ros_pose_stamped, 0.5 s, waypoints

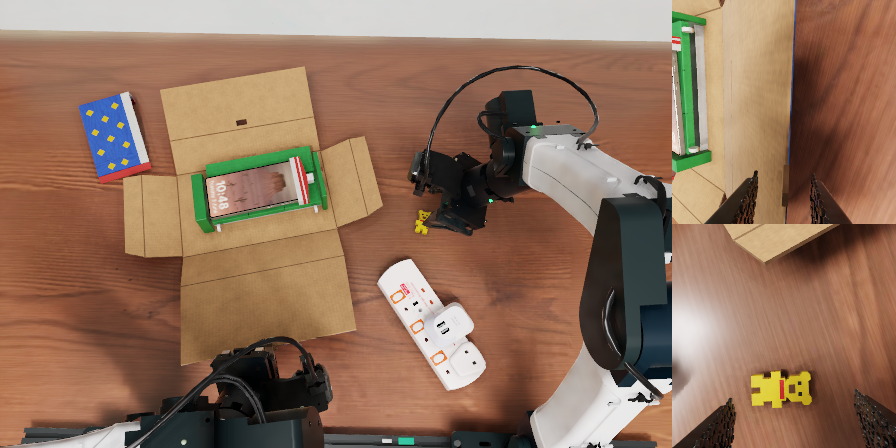R 369 -147 59, 12 47 -88, 98 -21 2, 61. L 126 100 106, 64 -12 -76, -77 -17 -62, 27. Camera 43 1 750, 39 1 -92, 2 -100 -1
right_pose: {position: {x: 0.3685, y: -0.1468, z: 0.0594}, orientation: {x: -0.751, y: -0.611, z: -0.200, w: 0.150}}
right_gripper: {position: 0.0606}
left_pose: {position: {x: 0.1256, y: 0.0996, z: 0.1060}, orientation: {x: -0.703, y: 0.621, z: -0.298, w: 0.177}}
left_gripper: {position: 0.0268}

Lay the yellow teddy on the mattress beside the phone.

right_pose: {position: {x: 0.3593, y: -0.1525, z: 0.0420}, orientation: {x: -0.761, y: -0.603, z: -0.183, w: 0.152}}
right_gripper: {position: 0.0603}
left_pose: {position: {x: 0.1256, y: 0.0996, z: 0.1059}, orientation: {x: -0.703, y: 0.621, z: -0.298, w: 0.178}}
left_gripper: {position: 0.0263}
